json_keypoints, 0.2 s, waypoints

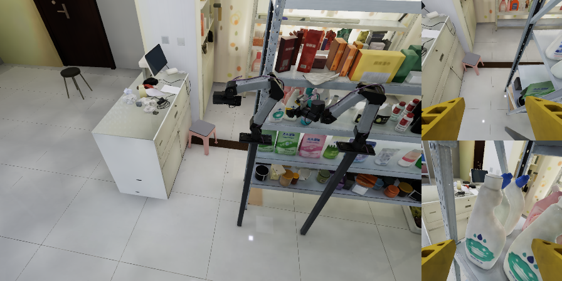R 158 103 181, 73 68 -10, 68 -70 20, 85. L 134 489 205, 83 -1 -55, -1 -100 1, 69. Camera -1119 448 1031, 72 10 -69, 14 -99 0
{"right": {"points": [71.1, 21.4, 193.7, 122.6, 139.7, 171.1, 194.4, 65.7, 191.9]}, "left": {"points": [33.8, 490.3, 270.7, 133.4, 444.4, 204.9, 134.3, 533.3, 204.2]}}

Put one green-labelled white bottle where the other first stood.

{"right": {"points": [72.4, 21.1, 198.1, 126.1, 139.4, 179.6, 196.8, 62.7, 197.6]}, "left": {"points": [34.3, 490.1, 280.4, 137.4, 444.4, 219.8, 137.9, 534.1, 219.2]}}
